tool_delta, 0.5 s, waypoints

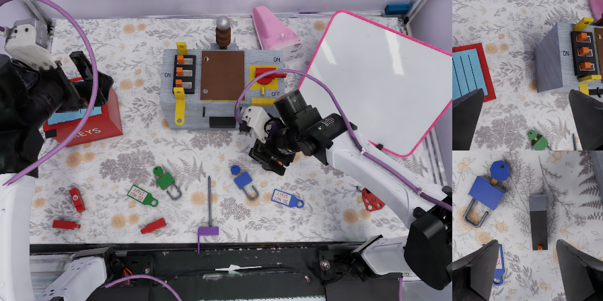R 109 797 247, -50 86 12, 36 8 93, 63. L -273 575 330, 18 47 86, 96 -26 -6, 88. Camera 893, 0 95 31, 100 0 0

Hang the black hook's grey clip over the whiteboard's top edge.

R501512535496498489499
